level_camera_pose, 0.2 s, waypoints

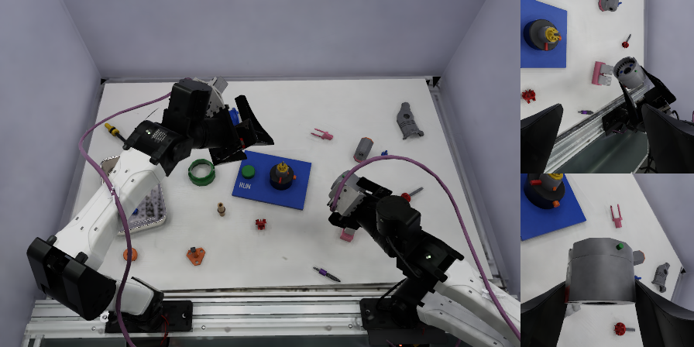R 221 789 400, -41 36 84, 55 -64 54, 68. L -11 672 452, 66 57 48, 67 -74 -6, 85. Camera 969, 0 87 50, 100 -1 0
R555697350459536584555436554068 L497668363566557548567426494085

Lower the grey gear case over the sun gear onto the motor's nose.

R543685355449513585571449550027 L497668362567557548567426495086
